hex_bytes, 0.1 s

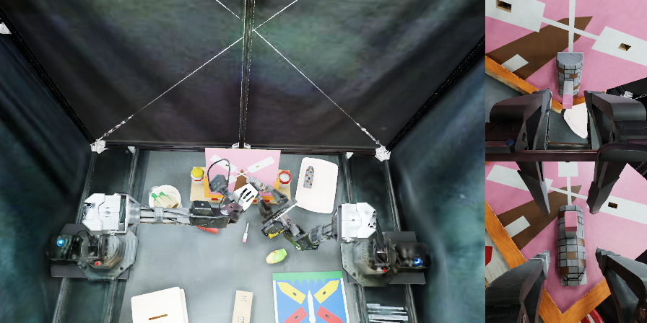R 106 1117 418, -61 -13 78, 58 -74 33, 49. L 64 1083 406, 40 63 66, 58 -73 35, 37. Camera 1244, 2 90 43, 100 -3 0

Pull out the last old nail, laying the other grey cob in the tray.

7EB7FB8158008008004767FE7FB82680080080071E
